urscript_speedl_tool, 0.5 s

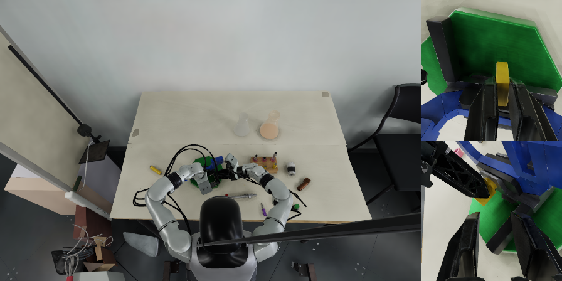R 7 982 428, -90 43 8, 31 49 82, 27. L -60 1003 420, 10 97 21, -92 17 -35, 10. Camera 1053, -2 85 53, 100 3 0

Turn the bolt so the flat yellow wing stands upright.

speedl(in_tool([0.000, 0.000, 0.000, 0.00, 0.00, 0.00]), a=5) # right
rq_move(169) # right
speedl(in_tool([-0.003, -0.001, -0.001, -0.54, -0.02, 0.08]), a=5) # left
rq_move(255) # left
